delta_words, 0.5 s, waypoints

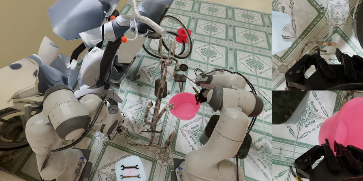R 565 1104 581, -15 94 -31, -99 -12 11, 16. L -124 1137 371, 0 100 0, -40 0 92, 48. Camera 1395, 2 84 54, 100 -2 0

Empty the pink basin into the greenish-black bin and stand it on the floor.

R left 27 down 76 away 29 tipaway 14 tipleft 14 close 16 L near 1 tipaway 0 open 1
